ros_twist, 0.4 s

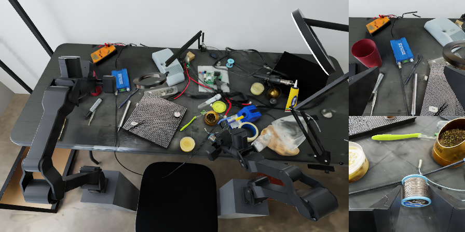R 244 -174 31, 59 52 -62, 66 -75 0, 32. L 354 327 299, 78 -1 -62, -1 -100 1, 86. Camera -122 -6 880, 50 3 -87, 7 -100 0

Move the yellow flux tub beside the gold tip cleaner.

right_twist: {linear: {x: 0.005, y: -0.069, z: 0.107}, angular: {x: -0.42, y: 0.43, z: 0.09}}
right_gripper: {position: 0.025}
left_twist: {linear: {x: 0.000, y: 0.000, z: 0.000}, angular: {x: 0.00, y: 0.00, z: 0.00}}
left_gripper: {position: 0.086}
